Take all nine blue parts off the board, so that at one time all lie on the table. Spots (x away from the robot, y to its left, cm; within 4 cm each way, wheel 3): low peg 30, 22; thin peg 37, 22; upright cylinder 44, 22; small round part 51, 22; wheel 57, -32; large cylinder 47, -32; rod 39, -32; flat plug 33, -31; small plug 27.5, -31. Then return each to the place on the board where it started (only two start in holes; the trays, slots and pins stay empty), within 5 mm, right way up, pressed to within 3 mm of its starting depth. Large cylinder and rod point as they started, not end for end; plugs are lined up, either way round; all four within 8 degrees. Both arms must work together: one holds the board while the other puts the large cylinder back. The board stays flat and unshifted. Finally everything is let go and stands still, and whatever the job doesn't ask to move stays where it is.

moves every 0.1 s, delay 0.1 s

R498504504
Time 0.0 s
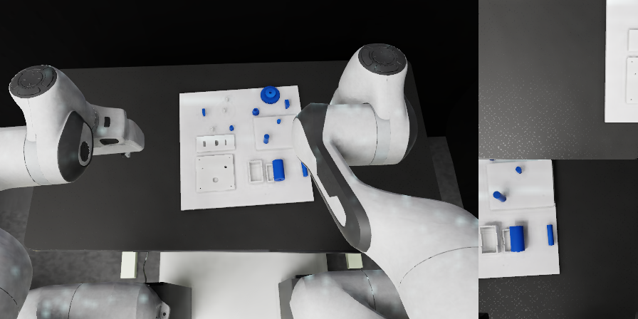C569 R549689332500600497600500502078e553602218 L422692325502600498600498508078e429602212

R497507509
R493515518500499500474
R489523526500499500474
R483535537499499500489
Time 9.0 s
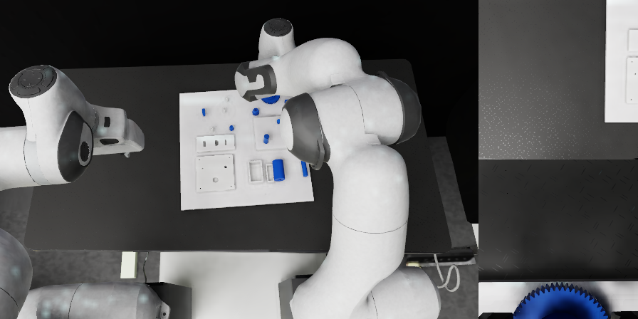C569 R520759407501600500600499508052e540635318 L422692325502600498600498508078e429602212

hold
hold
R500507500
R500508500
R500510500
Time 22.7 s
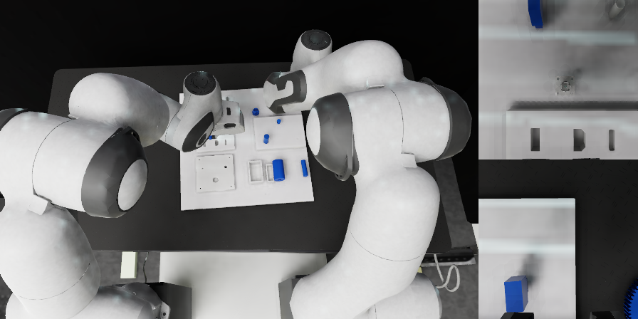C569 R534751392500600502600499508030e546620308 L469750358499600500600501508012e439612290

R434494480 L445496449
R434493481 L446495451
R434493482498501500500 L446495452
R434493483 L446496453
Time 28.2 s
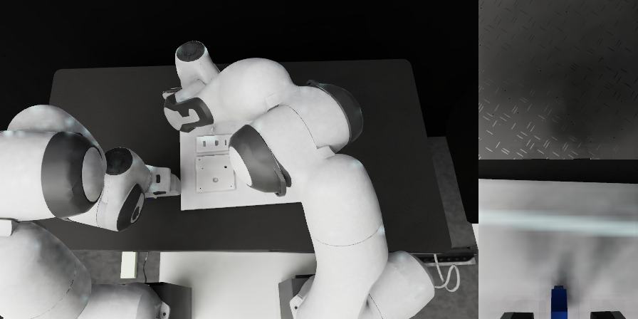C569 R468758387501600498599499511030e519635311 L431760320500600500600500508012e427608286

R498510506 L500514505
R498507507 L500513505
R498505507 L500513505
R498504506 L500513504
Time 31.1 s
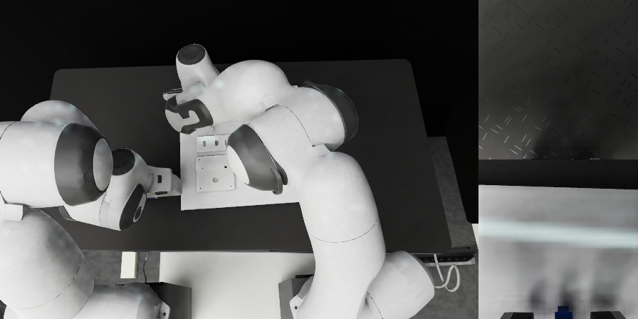C569 R467761389500600500599500511013e518637312 L431763321500600500600500508013e428611290

R500499499500500500487 L500500501500499500518
R501499499500500500492
R501499499500500500492
R501499499500500500492
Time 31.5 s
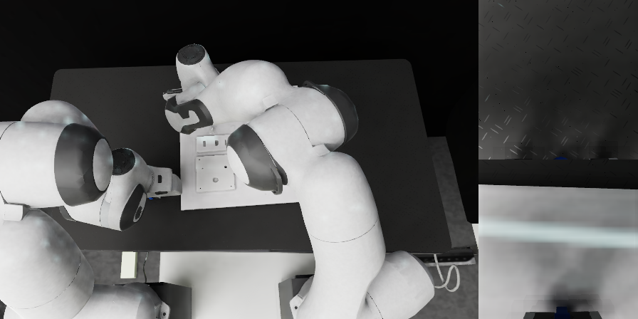C569 R467761389500600501599500511008e518637312 L431763321500600500600500508031e428610290

hold
R501492499 L500495501
R501486499 L500490501
R503473497 L500480501
R505463494 L499471500
R520456482 L507461502
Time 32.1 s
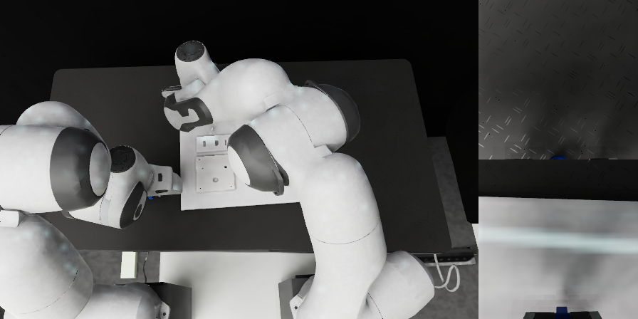C569 R466755390500600502599500511008e519633310 L431760322500600499600500508031e428608285

R534453471 L514454503
R552461458498501500492 L528457507501500500517
R564470449 L538463510501501500517
R570482443 L546475513501501501511
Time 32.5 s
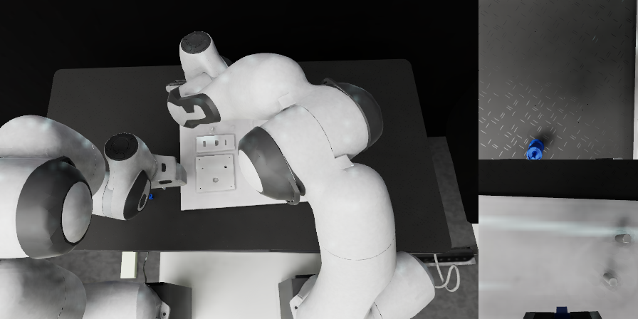C569 R474745385501600501599499511008e524624304 L437750324501600499600500509042e428602273

R571490442 L551485516
R569496441500502502492 L555493521
R567498442500502502492 L559499524
R565498444500502503492 L561503525
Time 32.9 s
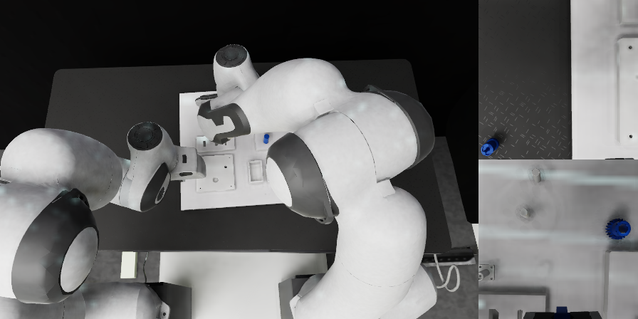C569 R499742370503600500599497511008e534611294 L453742329499600500600500507048e433599266

R564497445501502503492 L562507526
R565495447501502503492 L562512527
R565495447501502503492 L562515527
R565494448501502503492 L562517528
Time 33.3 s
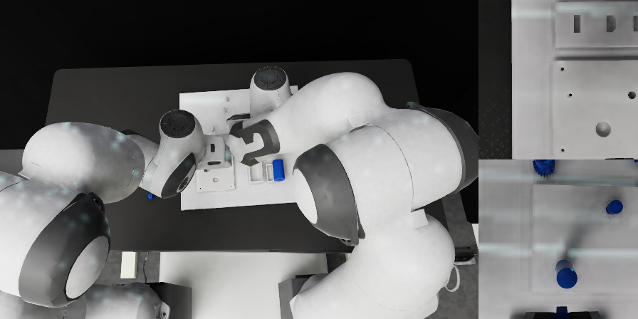C569 R519742356503600499599498510008e542605285 L470740335500600501600500507048e436601270

R564494448502502503492 L562518528
R564495449502502502492 L562518528
R564496449502503502492 L562518529
R563499450502503502492 L562518529
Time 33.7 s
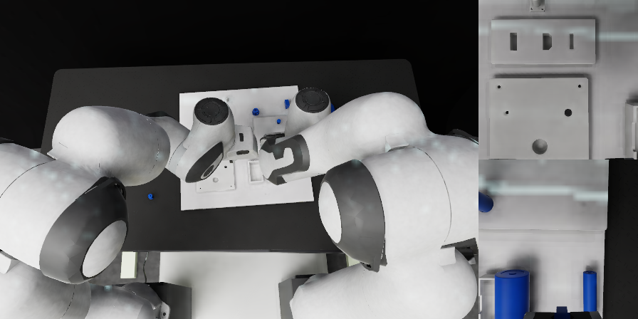C569 R537742344502600498600498510008e548601277 L485739340500600500600500507048e440604276

R563503451503502502492 L561519530
R558512455503502502492 L558520529
R553521459503502501492 L555521529
R538529471502503501492 L547522527
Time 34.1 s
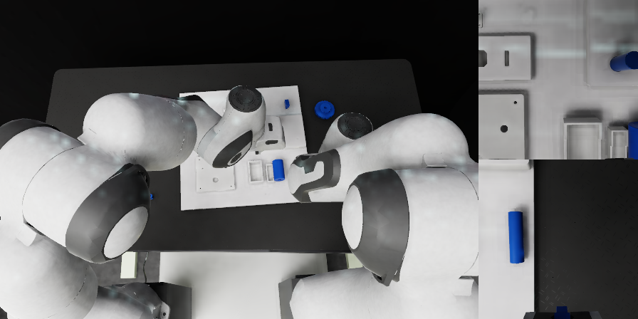C569 R557744330501600499600499509008e553599271 L502739346501600499600499507048e445608283

R526536481 L539522526
R514536492 L528522523
R506536499 L520522520
R502528502 L511521516502498502500
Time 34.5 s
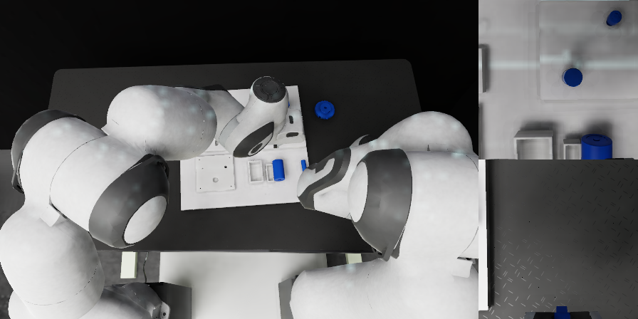C569 R565751323500600501600500507008e555601276 L514739350502600498600498507048e450613287

R502519506 L505521513502498502500
R502512508 L502520511502498502500
R503508509 L501519511502499502500
R503506508 L501518511502499502500
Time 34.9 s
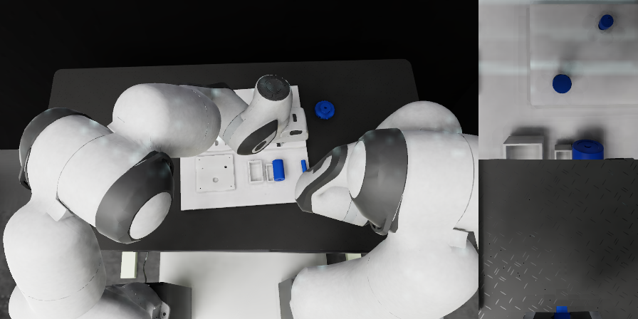C569 R565755322500600499600500507008e556603283 L515740351502600498600498507048e451614289

R503506507 L501518511502499502500
R503507506 L502518509
R502507504 L503515506
R501506502 L503510503
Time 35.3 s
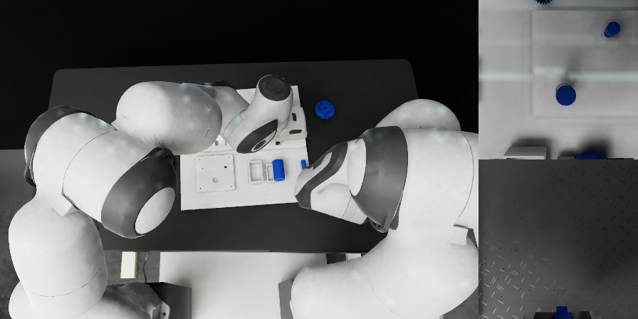C569 R566756324500600500600500506008e557604285 L515744354500600499600500508048e452616291

R500503501 L502504501
hold
R500498500 L499496499
R500497500 L498495499
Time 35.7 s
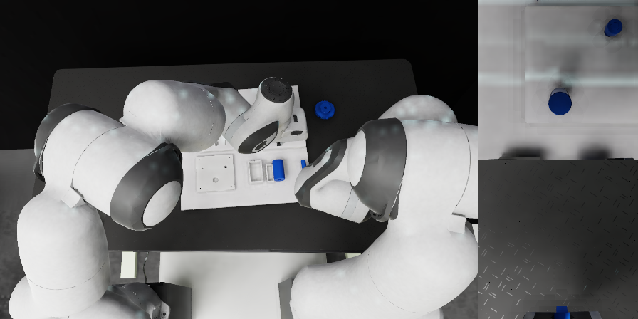C569 R566757324500600500600500506008e557605287 L516746355500600500600500508048e453618293

R500497500 L498496498
R499497499 L497496498
R499497499 L497496498
R499497499 L497496498
R499497499 L497496498
R499497499 L497497498
R499497499 L497498497
R499497499 L497499497
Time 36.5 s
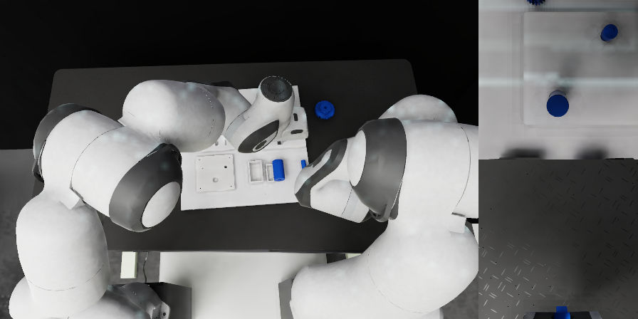C569 R566757324500600500600500506008e557605287 L516745355501600500600499508048e453618293

R499497499 L497500497
R499497499 L498500498
R499498498
R499498498
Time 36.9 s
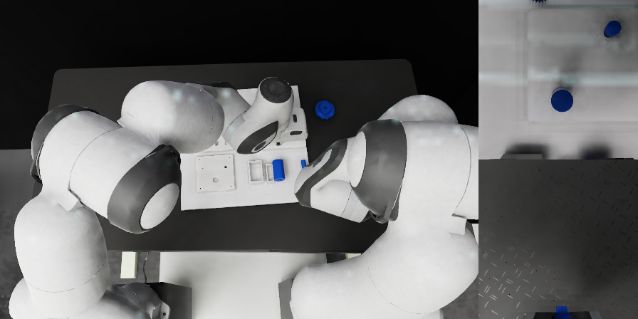C569 R566757325500600501600500506008e557605287 L516745354500600500600500508048e452617292

R499499497
R499500497
R500500498
hold
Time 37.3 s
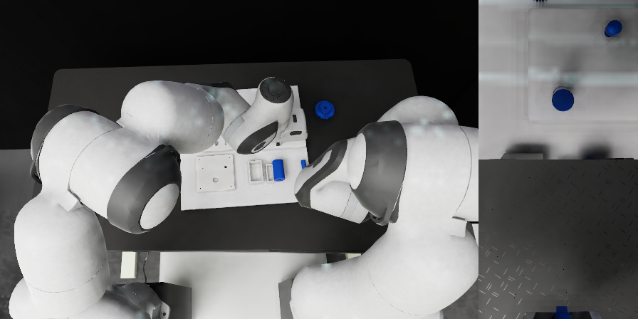C569 R566756324500600500600500506008e557605286 L515745354500600500600500508048e452617292

R500504499 L501498507
R499508499 L501497514
R499511499 L501501525
R500513500 L502506532
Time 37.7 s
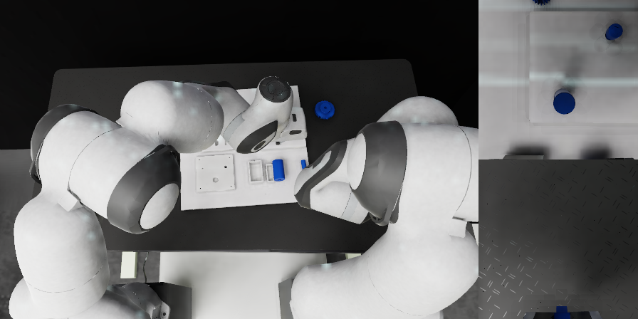C569 R565756324500600500600500506008e557605286 L515744355500600501600500508048e452617292

R501514501 L503509529
R502515501 L505519522
R502516501 L506527514497502500500
R503516501 L507531510497503500500
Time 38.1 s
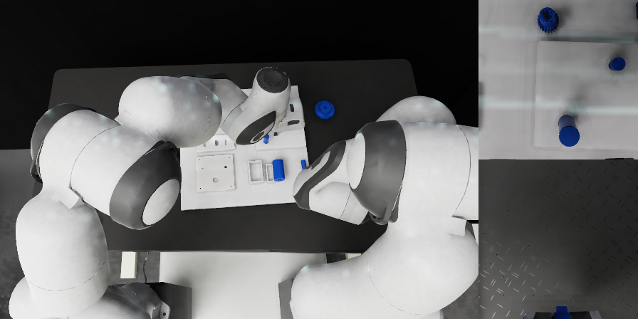C569 R565757323500600500600500507008e557605287 L514743361500600502599500511048e452618294

R503515501 L507530509498503500500
R503515502 L508526510499503499500
R502514503 L508523510499503499500
R502514503 L509521509500503499500
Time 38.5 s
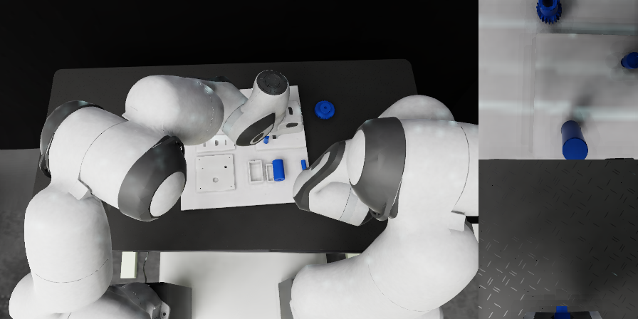C569 R565758323500600500600500507008e557606288 L513749361499600500599501511048e453621297

R502514503 L509520509500503499500
R503514504 L509521509500503499500
R503514504 L509518508500503499500
R503513504 L509516508
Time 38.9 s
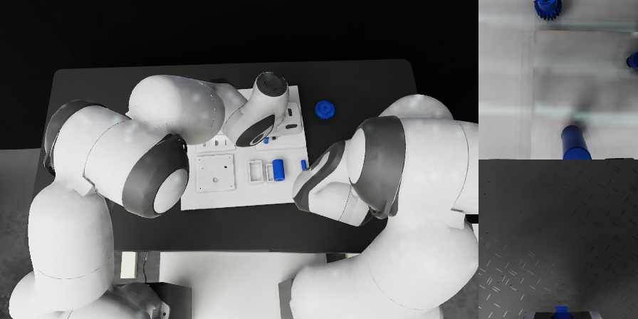C569 R565758323500600500600500507008e558606289 L513752361499600499599501511048e454623298

R502513504 L509514508
R502513504 L509512508
R502513504 L509512508
R501511503 L507511507
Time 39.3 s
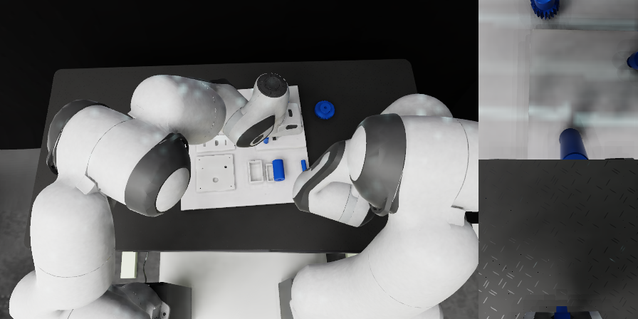C569 R565759323500600501600499506008e558607291 L514753362499600500600501510048e455624299

R500509501 L505509506
R500505500 L503506504
L501501502
R499498499 L500498500
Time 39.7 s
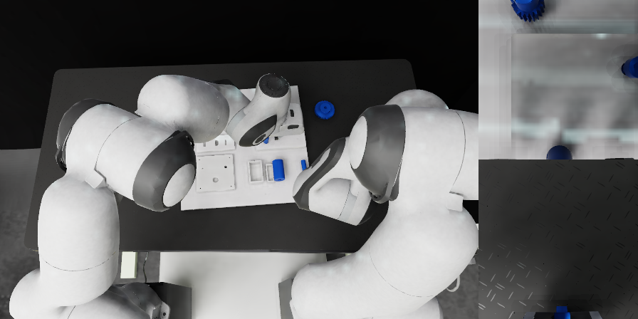C569 R566762324500600500600500506008e559609294 L516756363500600499600500508048e456627301

R499497499 L499496499
R499497499 L498496498
R499497499 L498496498
R499497499 L498496498
R499497499 L498496498
R499497499 L498496498
R499497499 L498496498
R500497499 L498496498
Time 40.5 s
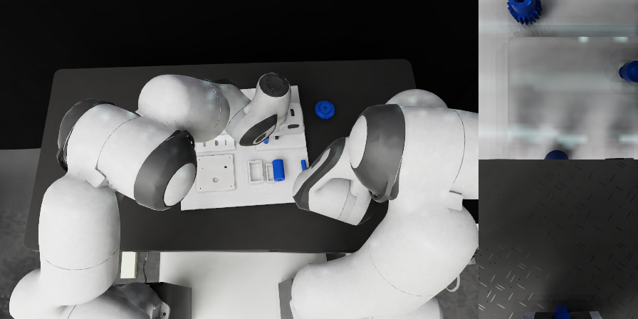C569 R565762324500600500600500506008e560609294 L516756364500600500600500508048e456627301

R500497499 L498497497
R500497499 L498498497
R500497499 L497500496
R501497499 L498500496
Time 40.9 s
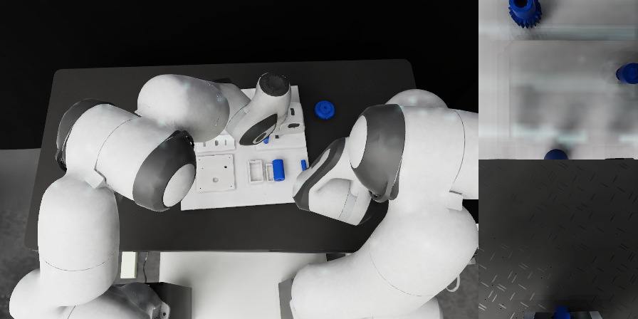C569 R565762324500600500600500507008e560609294 L516755364500600500600500508048e456627301

R500497499 L498500497
R500498498
R500499498
R500499497
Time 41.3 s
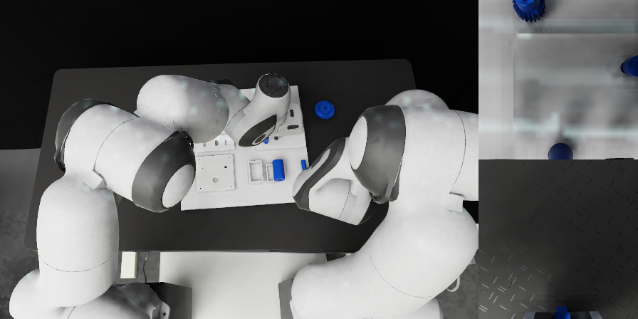C569 R565762324500600501600500506008e559609294 L515755363500600500600500508048e455626300

hold
hold
R500500500499500500519 L500501501500499500460
R501500500499500500519 L501501501500499500460
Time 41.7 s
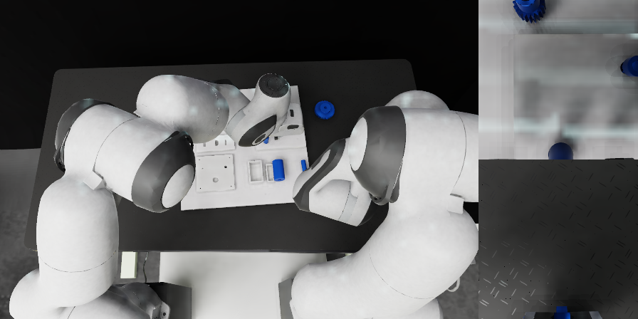C569 R565761324500600500600500506009e559609293 L515755363500600500600500508040e455626300

R501501501500500500518 L501501501500499500468
L501501501500499500485
L501501501500499500485
L501501501500499500485
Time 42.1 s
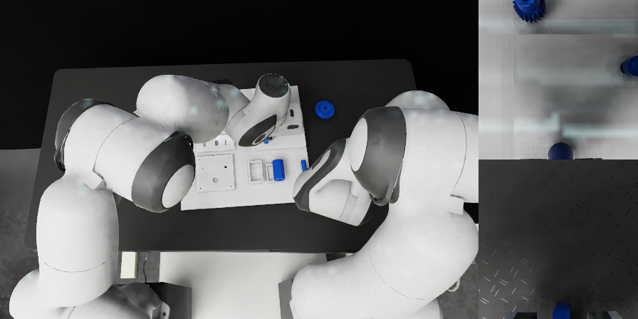C569 R565761323500600500600500506026e559609293 L515755363500600500600500508015e455626300

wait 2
R500496501 L501494501
R500492501 L501488501
R500482501 L498475501
R500473500 L496463500
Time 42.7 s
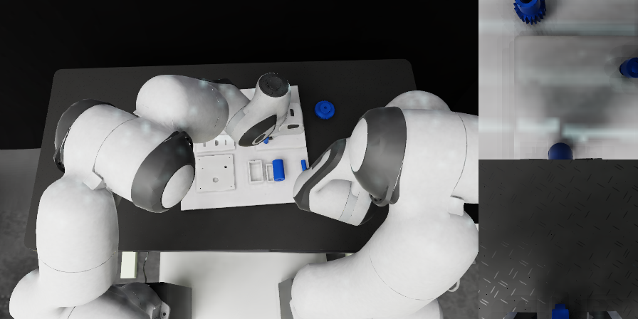C569 R566761324500600500600500506026e558607291 L515754363499600500600501508015e455625299

R493469511 L480453498
R486467520 L464447496
R477473532500499500505 L443455491
R472480542500498500505 L428465487498501498490
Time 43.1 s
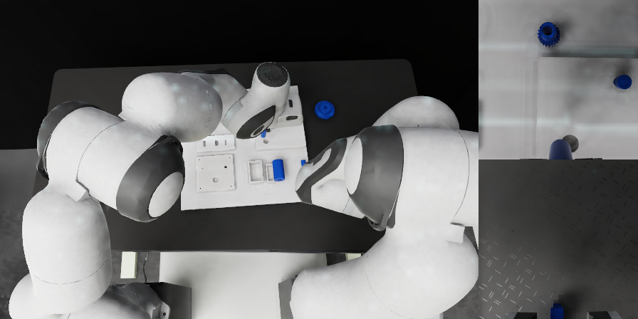C569 R565754327500600500600500506027e555604284 L511743365498600502600501510015e451619295

R472489549 L420479484497502498490
R475496552 L418488483498502498490
R477501553 L421494483499502497490
R478506553 L424497484500502497490
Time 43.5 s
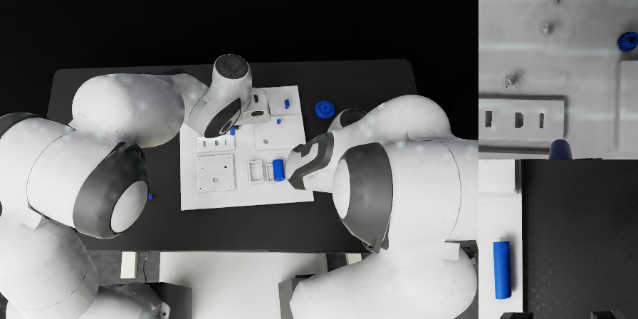C569 R555746342500600502600500507030e551602281 L485736362498600500599502510015e441609286

R477510554 L425497486500502497490
R476514555497499499500 L425496487500502497490
R474516556497498499500 L425497489501502498490
R473516556498498499500 L425497489501502498490
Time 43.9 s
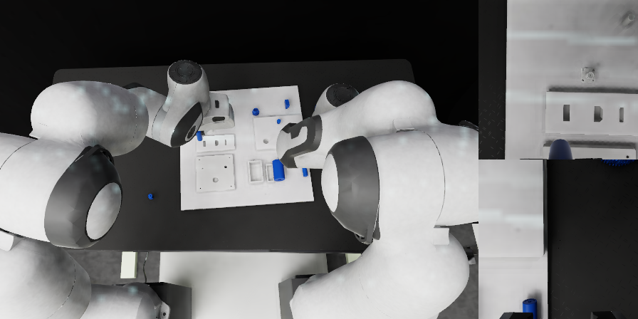C569 R548745356500600502600500508030e548604285 L461737359498600498599502510015e434605281

R472516556 L427504490501502498490
R471516556 L428509490501502497490
R471515554 L438521491502502497490
R472515553497499500500 L446532492502502497490
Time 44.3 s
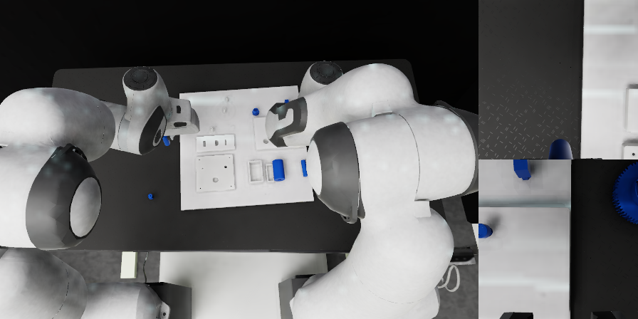C569 R541745370501600502600499509030e545609293 L438739355498600499600502510015e428604279

R475515546 L465539495501502498490
R477515540498498500500 L481545498
R481515531 L494542502500503498490
R484515523 L500536505500503499490
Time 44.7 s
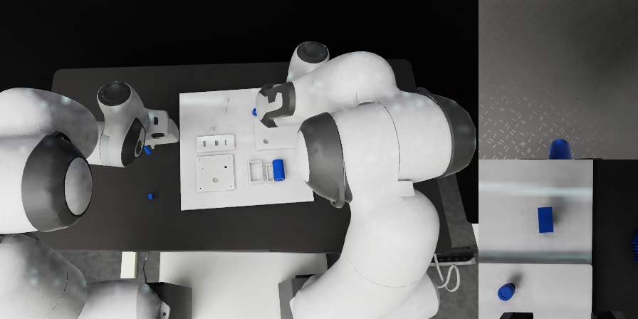C569 R536745381501600502599499510030e542613298 L429748352499600499599501512015e425606283

R487514515 L501525507501504499490
R489513509 L501515509501504500490
R490512506 L500508510501504500490
R490512504 L500506510501503500490
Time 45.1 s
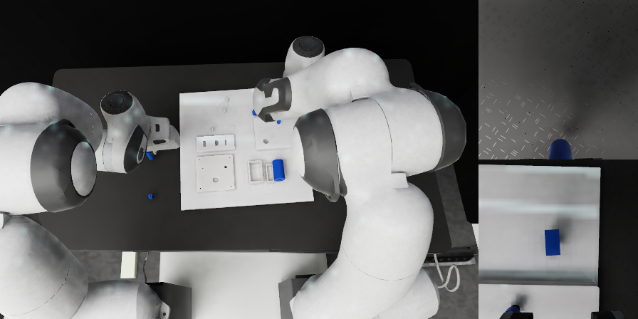C569 R535746384501600502599499510030e542614300 L429753351500600499599500511015e424609288

R490511504 L500505509501503500490
R490511504 L500506508501503500490
R491511504 L500506507501503500490
R494509504 L500506505
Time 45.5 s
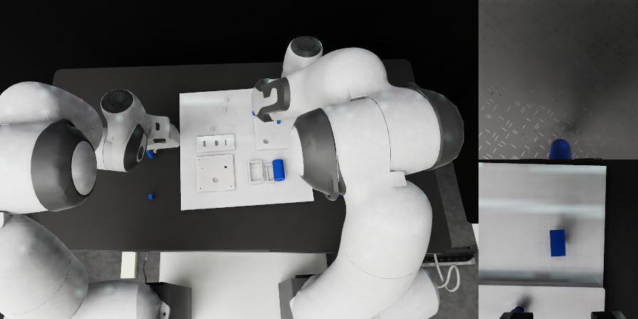C569 R533747384501600501599499511030e541615301 L429753352500600500599500510015e424609288

R498505503 L500505503
R500501502 L501503502
R501498500
R501496499
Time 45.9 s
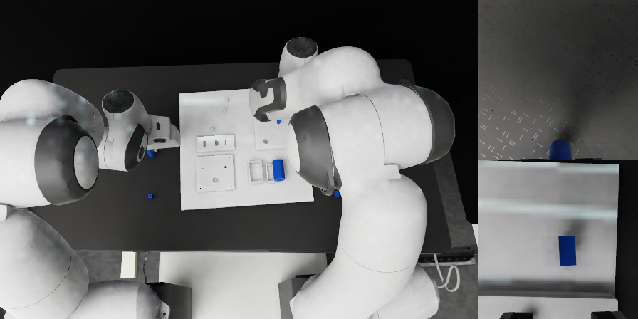C569 R532750385501600500599499511030e540617303 L429755354500600500600500508015e424611290

R501497498 L500498499
R501497498 L499498499
R501497498 L499498499
R501497498 L500498498
R501497498 L500498498
R501497498 L500498498
R501497498 L500498498
R501497498 L500498498
R501498498 L500498498
R501499498 L500498498
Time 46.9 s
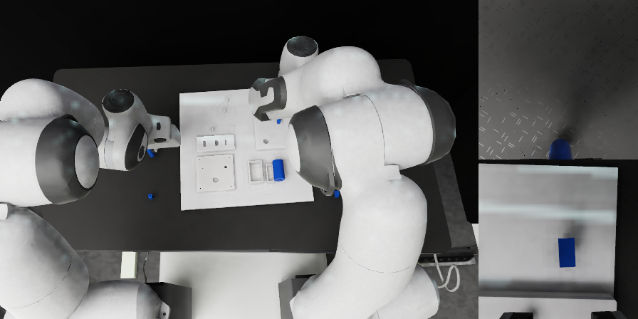C569 R532749386501600500599499511030e541617303 L429755354500600500600500508015e424611290

R501500497 L500498498
R500500497 L500498498
R500500497 L500498498
R500500498 L500498498
L500498498
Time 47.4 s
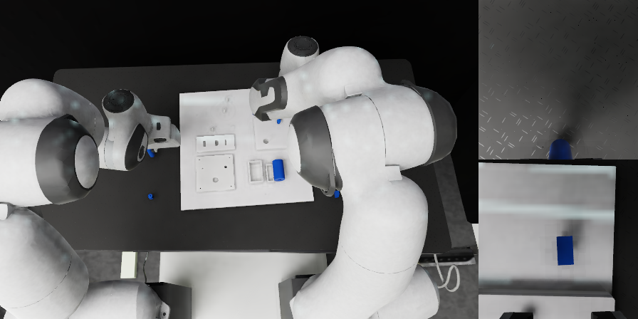C569 R532749385501600500599499511030e541617303 L429755354500600500600500508015e424611290

L500498499
L500498499
R500500508500498501500 L499501499
R500500516500495501500 L499506499
